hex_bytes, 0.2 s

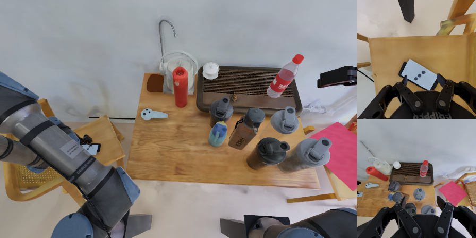R 368 347 271, 3 88 47, 100 -2 -3, 87. L -630 1037 345, 3 100 -8, -86 -2 -51, 87. Camera 769, -3 88 46, 100 4 0

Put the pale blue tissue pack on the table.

8008008008008008000067EB7DC7FC82781259500B
